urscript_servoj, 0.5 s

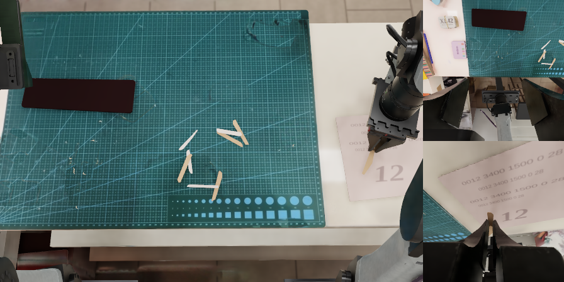R joints -14 102 68 -56 0 4, 268 -294 45, -1 0 -100, -30 -95 0, 6. L joints 12 86 111 -88 6 9, 273 275 306, 45 -1 -89, 1 -100 2, 87. Camera -6 -10 850, 33 1 -94, -1 -100 -1
servoj([-0.2423, 1.7888, 1.1890, -0.9786, -0.0028, 0.0663]) # right
rq_move(236) # right
servoj([0.2085, 1.5015, 1.9325, -1.5408, 0.1031, 0.1643]) # left
rq_move(0) # left

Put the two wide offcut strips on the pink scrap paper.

servoj([-0.2653, 1.8200, 1.1442, -0.9061, -0.0061, 0.0344]) # right
rq_move(194) # right
